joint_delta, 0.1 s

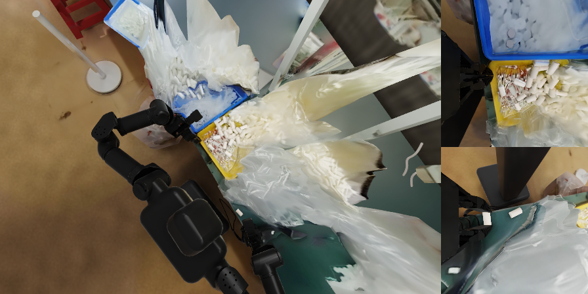R joints -71 -89 99 -156 -62 61 -2, 189 -216 18, 11 28 -95, 93 -36 0, 33. L joints 48 71 40 -121 113 65 16, 279 317 39, 20 -44 -87, -12 -90 43, 0. Camera 212 46 1458, 10 12 -99, 77 -64 0

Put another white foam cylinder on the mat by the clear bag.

R498499498497494503498513 L500500500500501500501500
